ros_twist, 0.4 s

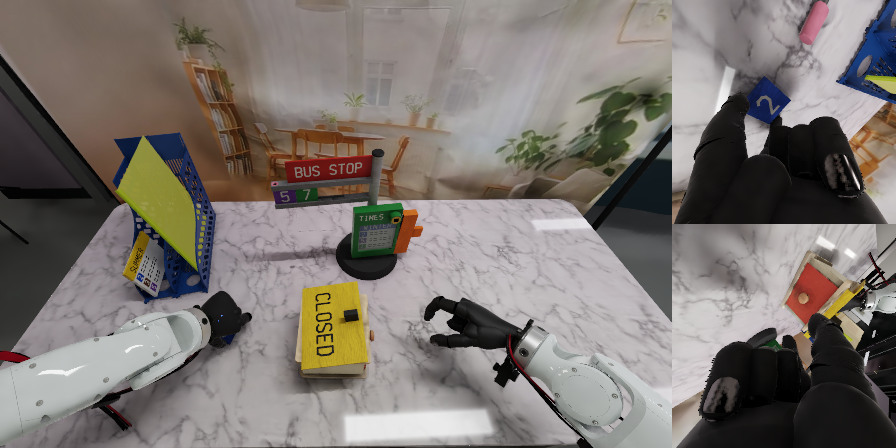R 339 -207 125, -3 97 -24, -98 2 17, 38, tips 12 -113 201, 16 -163 199, -3 -121 122, 12 -123 89, 27 -118 103. L 388 256 14, -3 8 -100, 96 -28 -5, 47, tips -24 105 221, -26 162 203, -22 118 121, -8 119 114, 8 117 107. Camera 90 -12 704, 68 0 -73, 0 -100 0

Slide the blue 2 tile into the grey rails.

right_twist: {linear: {x: 0.000, y: 0.000, z: 0.000}, angular: {x: 0.00, y: 0.00, z: 0.00}}
right_gripper: {position: 0.040}
right_thumb: {thumb_x: 0.000, thumb_y: 0.000, thumb_z: 0.000}
right_index: {index_x: 0.000, index_y: 0.000, index_z: 0.000}
right_middle: {middle_x: 0.000, middle_y: 0.000, middle_z: 0.000}
right_ring: {ring_x: 0.000, ring_y: 0.000, ring_z: 0.000}
right_little: {little_x: 0.000, little_y: 0.000, little_z: 0.000}
left_twist: {linear: {x: 0.000, y: 0.000, z: 0.000}, angular: {x: -0.01, y: 0.01, z: 0.00}}
left_gripper: {position: 0.000}
left_thumb: {thumb_x: 0.000, thumb_y: 0.000, thumb_z: 0.000}
left_index: {index_x: 0.000, index_y: 0.000, index_z: 0.000}
left_middle: {middle_x: 0.000, middle_y: 0.000, middle_z: 0.000}
left_ring: {ring_x: 0.000, ring_y: 0.000, ring_z: 0.000}
left_little: {little_x: 0.000, little_y: 0.000, little_z: 0.000}
